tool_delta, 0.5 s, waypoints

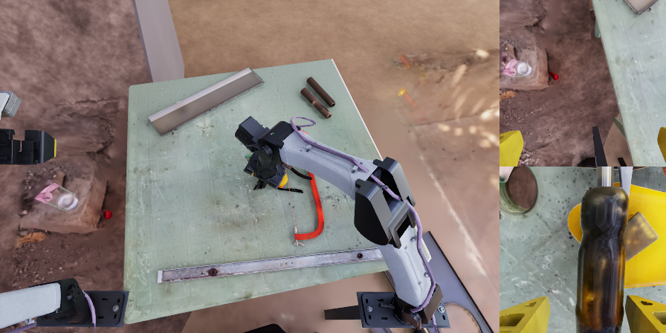R 39 730 373, -8 99 15, 87 14 -48, 51. L -458 469 306, -1 88 48, 100 1 -1, 94. Camera 782, 0 87 49, 100 0 0

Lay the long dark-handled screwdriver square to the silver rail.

R500503502497500499499 L500500500
